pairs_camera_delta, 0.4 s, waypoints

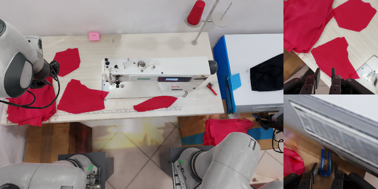R 739 149 1059, -28 -14 95, 86 -48 18, 36. L -375 -56 707, -12 24 96, 66 -71 26, 26. Camera 926, 4 -31 -95

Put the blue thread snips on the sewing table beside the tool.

R: position x=+1 y=+4 z=+2 rotation rx=-1.5 ry=+0.1 rz=+0.4 grip=+1 | L: position x=+0 y=+0 z=+0 grip=+1
